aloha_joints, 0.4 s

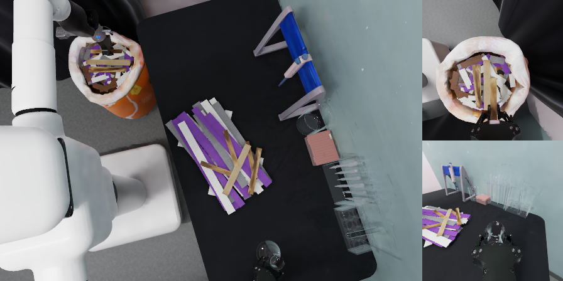R joints -6 56 -6 -84 47 -5 34, 488 -333 139, 78 57 -26, 59 -81 0, 39. L joints -60 83 143 -67 98 2 19, 69 627 -99, 3 0 -100, 25 97 1, 17. Camera 347 -67 1154, 4 16 -99, 97 -24 0
[-1.040, 1.454, 2.498, -1.175, 1.708, 0.033, 0.324, 0.25, -0.111, 0.975, -0.103, -1.469, 0.825, -0.079, 0.602, 0.57]

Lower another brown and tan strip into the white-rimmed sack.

[-0.685, 1.310, 2.268, -0.987, 1.622, 0.100, 0.359, 0.21, -0.111, 0.975, -0.103, -1.469, 0.825, -0.079, 0.602, 0.00]
